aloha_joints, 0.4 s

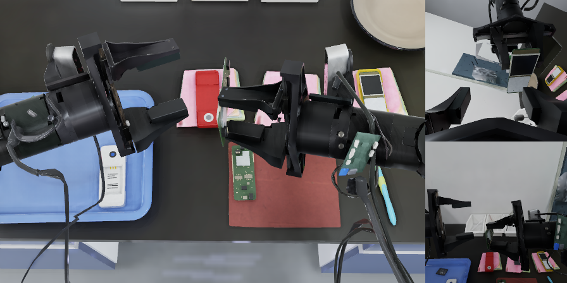R joints 22 69 -65 72 53 28, 230 -23 379, 29 93 -24, 32 14 94, 41. L joints -14 68 -63 -86 54 -21, 254 48 411, 38 -92 -7, -30 -5 -95, 71. Camera 5 -2 854, 38 1 -93, 0 -100 -1
[-0.239, 1.189, -1.100, -1.495, 0.934, -0.367, 0.84, 0.381, 1.199, -1.127, 1.265, 0.922, 0.483, 0.48]

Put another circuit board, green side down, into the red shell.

[-0.241, 1.176, -1.114, -1.489, 0.941, -0.367, 0.86, 0.359, 1.177, -1.152, 1.415, 0.963, 0.438, 0.00]
